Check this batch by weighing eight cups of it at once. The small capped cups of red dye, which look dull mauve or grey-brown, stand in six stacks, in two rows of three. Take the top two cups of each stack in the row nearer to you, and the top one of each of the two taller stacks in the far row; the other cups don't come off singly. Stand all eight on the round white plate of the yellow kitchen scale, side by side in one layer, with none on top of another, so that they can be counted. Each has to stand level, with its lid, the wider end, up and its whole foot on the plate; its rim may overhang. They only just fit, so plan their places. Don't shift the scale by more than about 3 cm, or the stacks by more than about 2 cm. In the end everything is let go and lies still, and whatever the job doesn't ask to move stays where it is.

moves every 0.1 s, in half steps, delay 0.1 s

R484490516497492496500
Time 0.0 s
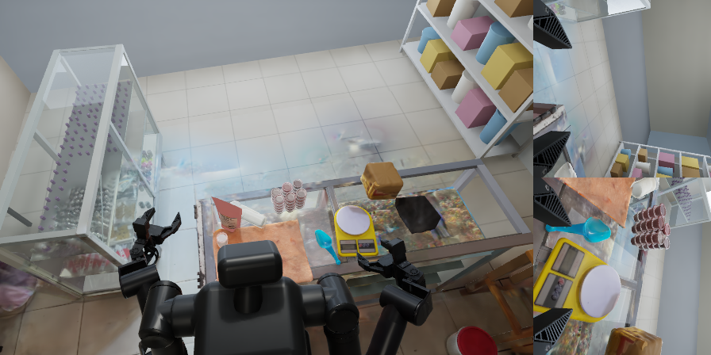C556 R589800370465560572589499545103e565777257 L392798410519527594598500480103e417792273

R468480532491482493500
R445466556489472489500
R433460568488468484500e618472573
R418458581488462484500e632460607
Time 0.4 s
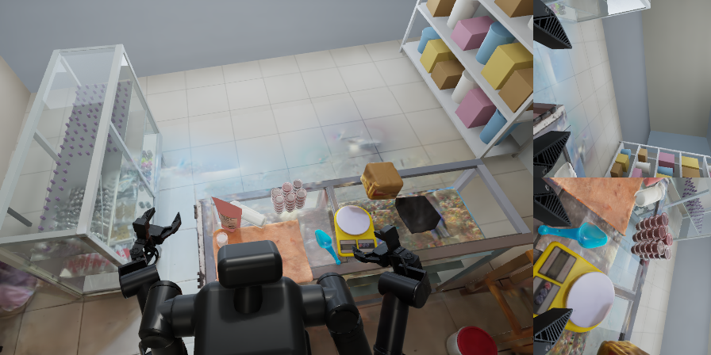C556 R581796377460567562583498556103e577774265 L392798410519527594598500480103e417792273

R411460588486460482500
R405464597484462482500
R401466603486462482500
R402474605488464482500
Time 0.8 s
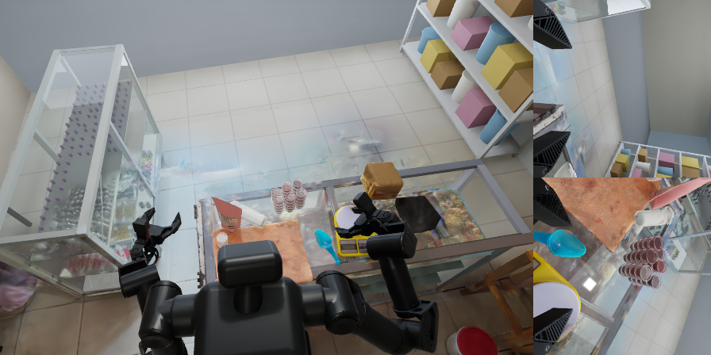C556 R563789395453578542565498576103e600763292 L392798410519527594598500480103e417792273

R404480605488466484500
R411486602490472487500
R408490606492474487500e454450664
R411494604495484489500e436474641
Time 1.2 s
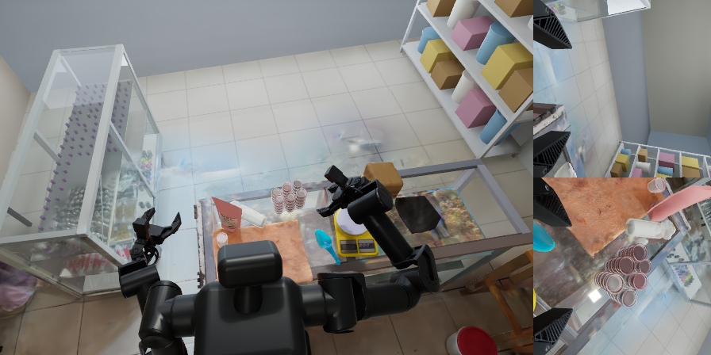C556 R545788413453585525548501588103e603751325 L392798410519527594598500480103e417792273

R411498600501492494500e427492618
R429498572
R451502550
R474502527
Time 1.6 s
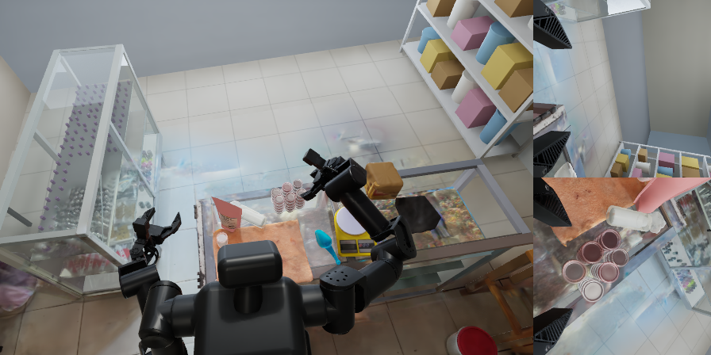C556 R530789430455587522544500590103e591749345 L392798410519527594598500480103e417792273

R491500511
R501498504
hold
hold
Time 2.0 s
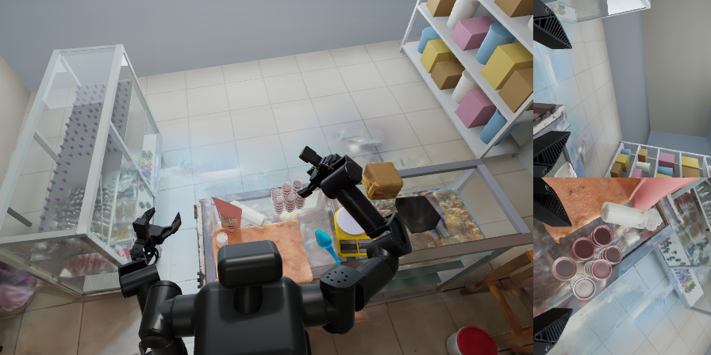C556 R529789431455587522543500590103e589749347 L392798410519527594598500480103e417792273

hold
R500508502500498500460
R498516502500498500460
R500528500498498500460
R498536500498496500475
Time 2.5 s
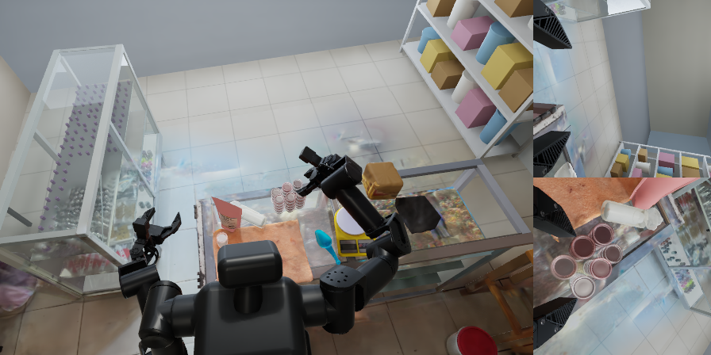C556 R528791432455586522542500591074e589750347 L392798410519527594598500480103e417792273

R500542500498496500490
R500544498
R500540498
R500536498
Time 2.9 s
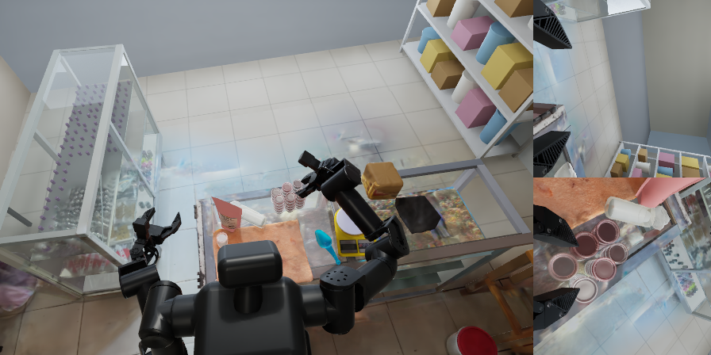C556 R528799432454587520540500591058e588753346 L392798410519527594598500480103e417792273

R500528498
R500524498
R500516500
R502512500
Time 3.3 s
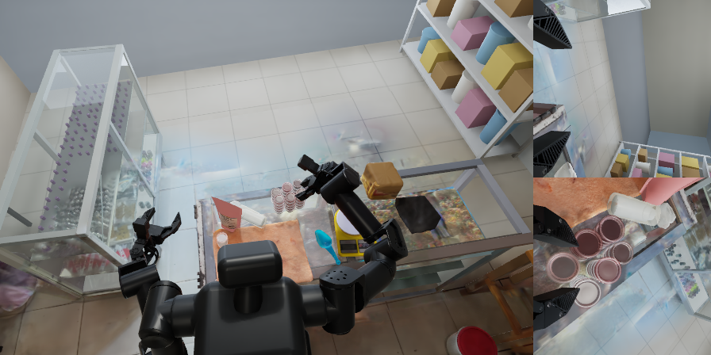C556 R528803432454587520540500592058e588755345 L392798410519527594598500480103e417792273

R502506500500500500482
R500504498500500500482
R500502500500500500486
R500500500500500500495
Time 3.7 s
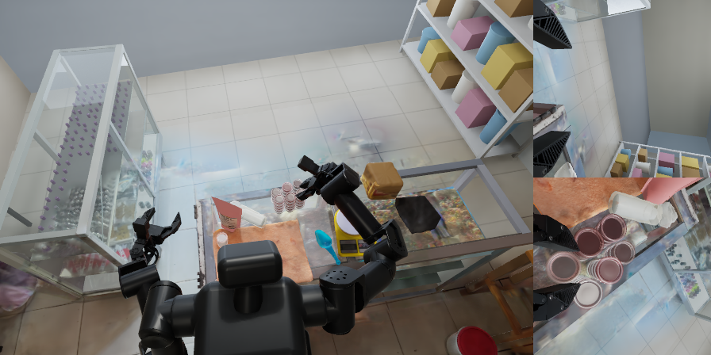C556 R528804432454587520540500592044e588755344 L392798410519527594598500480103e417792273

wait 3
R500496500500500500506
R500494500
R500486500
R500480500
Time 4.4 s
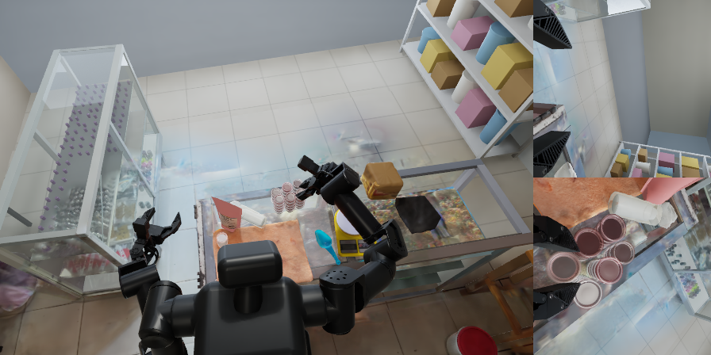C556 R528803432454587520540501592043e589755344 L392798410519527594598500480103e417792273

R525478493502504500500
R548478484502508500500
R580486476500514500500
R594492469498518500500
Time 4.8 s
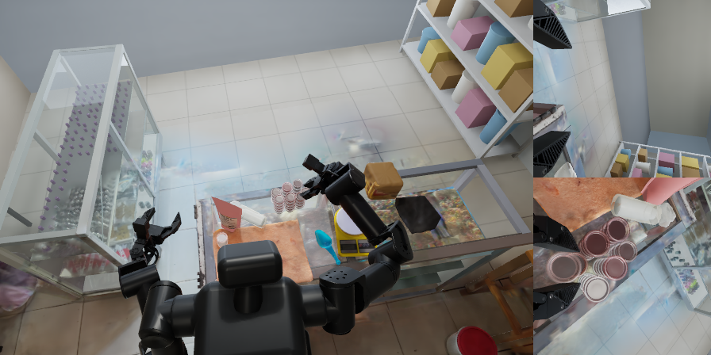C556 R536799429455586523545500589043e594753339 L392798410519527594598500480103e417792273

R614504462498522500500
R622510457500524500500
R633524452500524498500e544502407
R637532448498524498500e536504406
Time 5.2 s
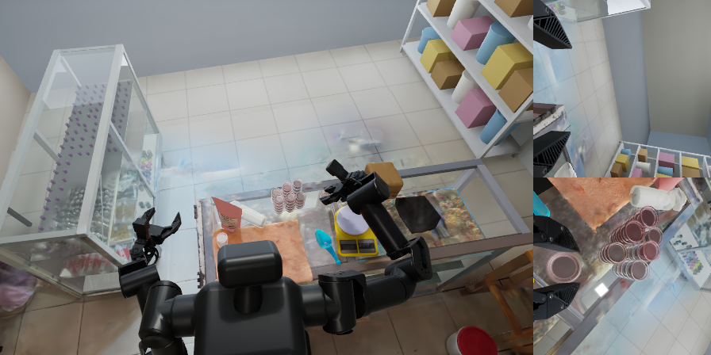C556 R557799423459586529557499582043e602751327 L392798410519527594598500480103e417792273

R634540446496526500500
R631538450498526500500
R619536454498522500500
R608532457498520500500
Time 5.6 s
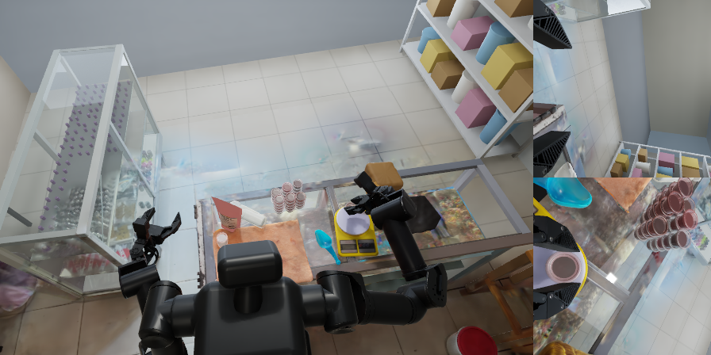C556 R582805414464586536570499572043e607752310 L392798410519527594598500480103e417792273

R587522464498516502500
R568516472498514502500
R536508486498508500500
R511504493
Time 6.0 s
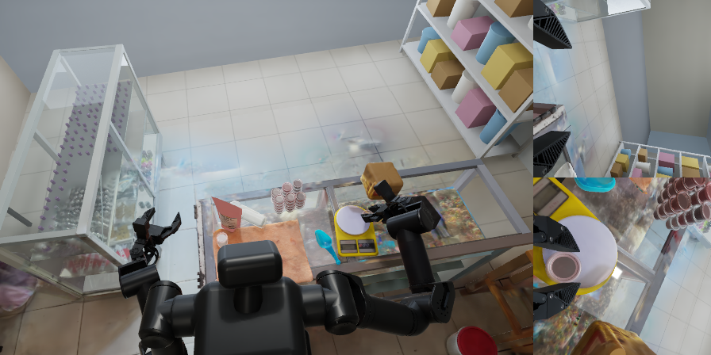C556 R598809409468586539577500564043e608753302 L392798410519527594598500480103e417792273

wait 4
R500508500
R500520502
R500530502
R498534502
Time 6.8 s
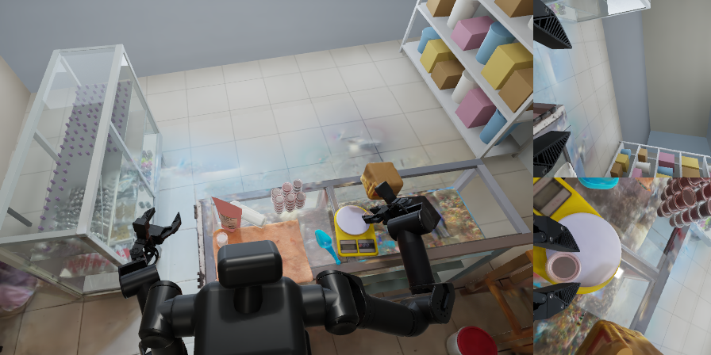C556 R599812408468587538577500564043e607754302 L392798410519527594598500480103e417792273

R498528502
R498524500
R500518502
R500514502
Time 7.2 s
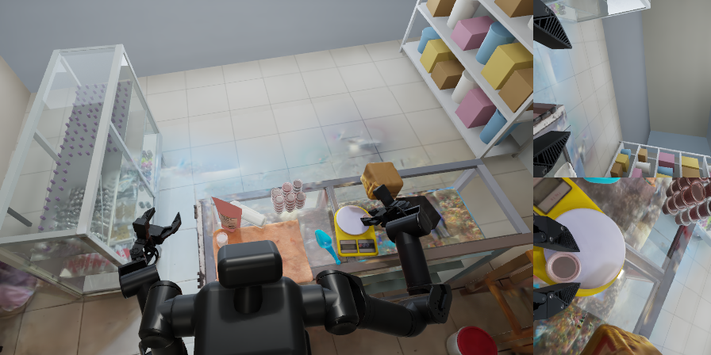C556 R599817408468587538577500564043e606756302 L392798410519527594598500480103e417792273

R500508502
R500504500
hold
hold
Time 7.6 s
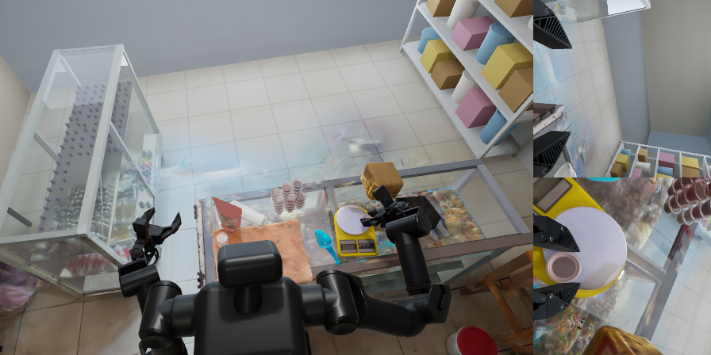C556 R599818408468587538577500564043e606756302 L392798410519527594598500480103e417792273

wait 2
R500500502500500500533
R500500500500500500533
R500498500500500500526
R500496500500500500510
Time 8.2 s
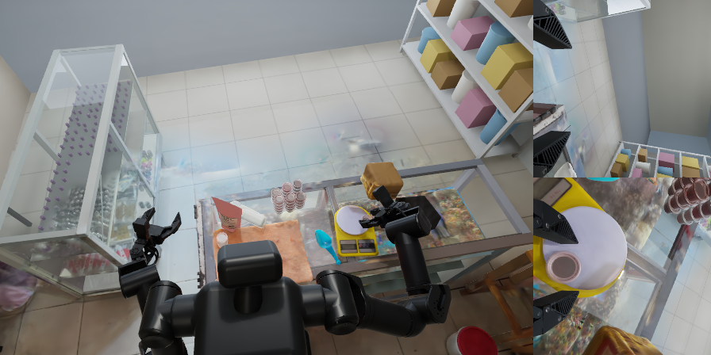C556 R599818408468587538577500563069e606756302 L392798410519527594598500480103e417792273

R500486500
R500476500
R478456511500494500500
R457440519500490500500
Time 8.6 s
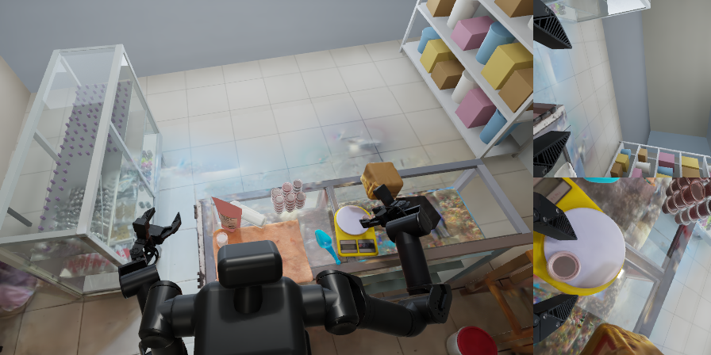C556 R599815408468587538577500564075e607755303 L392798410519527594598500480103e417792273

R433436534502482500500
R418442540502478500500
R401450548500476500500
R392454555500472500500
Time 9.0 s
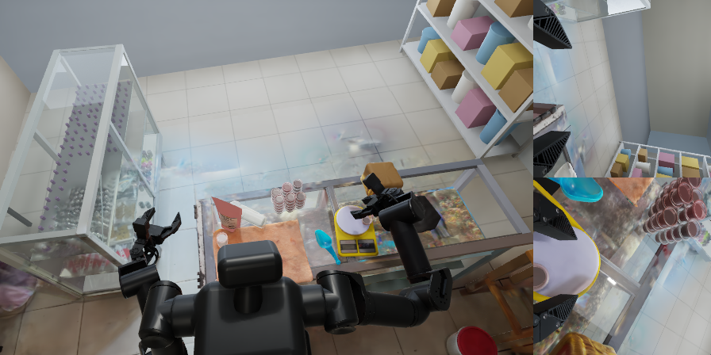C556 R585805415464587534569500572075e608750311 L392798410519527594598500480103e417792273

R384462560502470500493
R381470564502470500493
R373482563502468500490
R373486565502468500493
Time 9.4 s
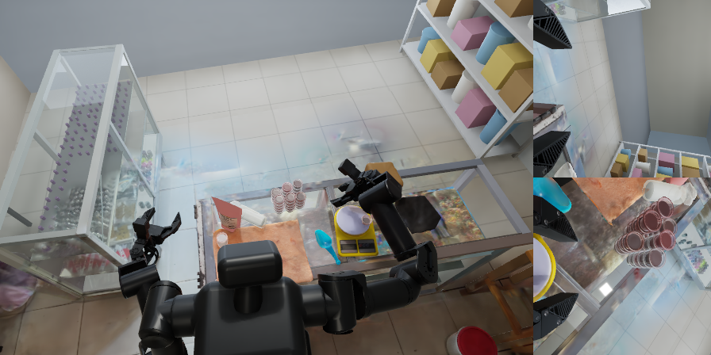C556 R562800426458587525552501585070e602749328 L392798410519527594598500480103e417792273

R378490561502470502491
R382492558502472502494
R397494552500474500494
R406494545500476500500
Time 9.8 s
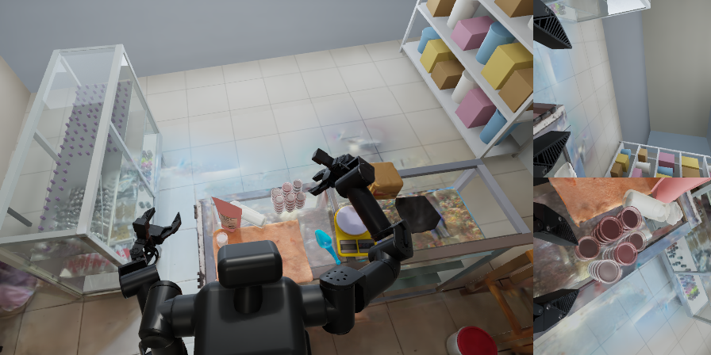C556 R539799437453587516533500594061e589751346 L392798410519527594598500480103e417792273

R429494538500484500500
R442494529500488500500
R470496516500492500500
R489496505
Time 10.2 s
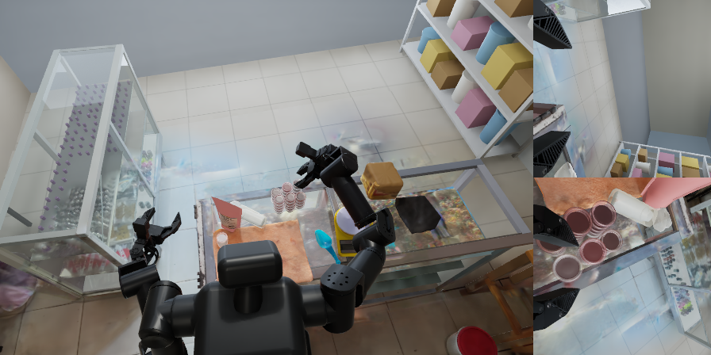C556 R525798444451587511522500597059e579750355 L392798410519527594598500480103e417792273

hold
hold
hold
R502508498
R504518499
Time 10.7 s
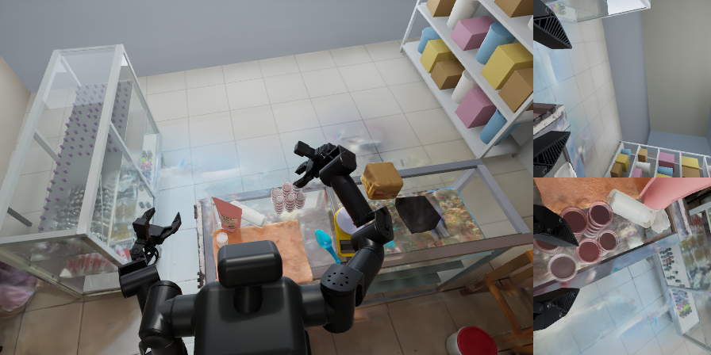C556 R524798444451587511521500598059e578749356 L392798410519527594598500480103e417792273

R504524499
R502526498
R500522498
R498518498
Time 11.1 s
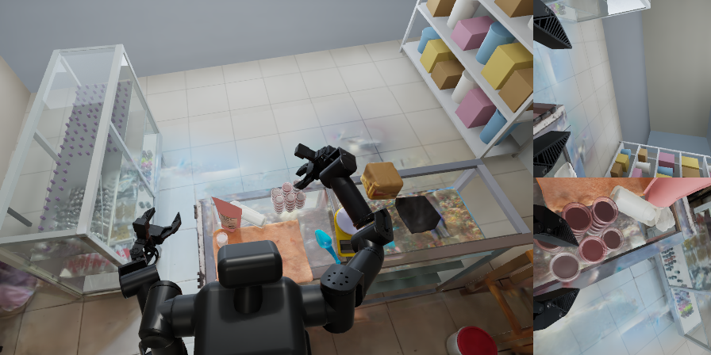C556 R525802444452587511521500598059e578751355 L392798410519527594598500480103e417792273

R498512500
R498510500
R498506500500500500481
R498504500500500500481
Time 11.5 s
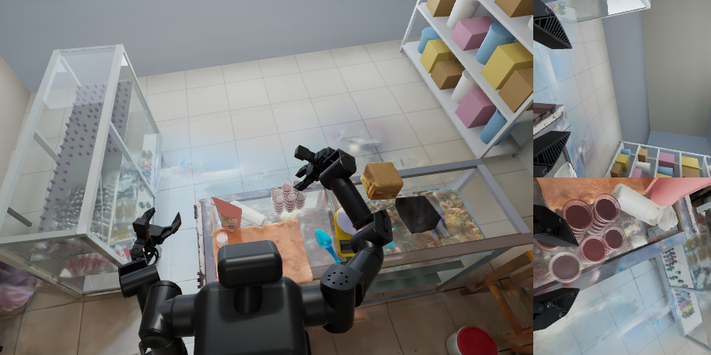C556 R525804444451587511521500598056e577751355 L392798410519527594598500480103e417792273

R498502500500500500486
R498502500500500500495
hold
hold
